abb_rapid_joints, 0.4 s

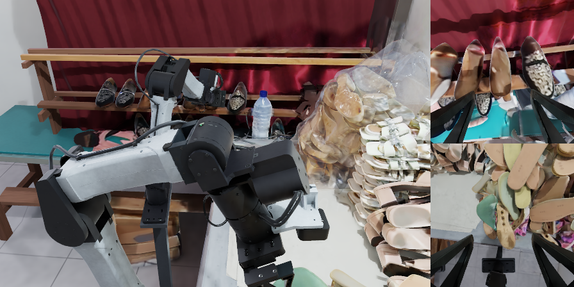R joints -12 76 97 -85 -7 -10, 269 -268 305, 45 2 -89, 0 -100 -3, 98. L joints 66 107 64 16 -13 -5, 179 730 140, 14 89 -44, 98 -17 -4, 90. Camera 159 -651 763, 2 85 -52, 100 -3 0
T_ROB_R: MoveAbsJ [-12.3,76.1,97.1,-84.7,-6.8,-10.4], vmax, fine, tool0;
T_ROB_R: g_MoveTo 98.2;
T_ROB_L: MoveAbsJ [66.3,107.4,63.9,16.4,-13.3,-4.6], vmax, fine, tool0;
T_ROB_L: g_MoveTo 90.1;

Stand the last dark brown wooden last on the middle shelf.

T_ROB_L: MoveAbsJ [63.1,91.7,58.2,6.4,-17.4,-6.8], vmax, fine, tool0;
T_ROB_L: g_MoveTo 98.2;
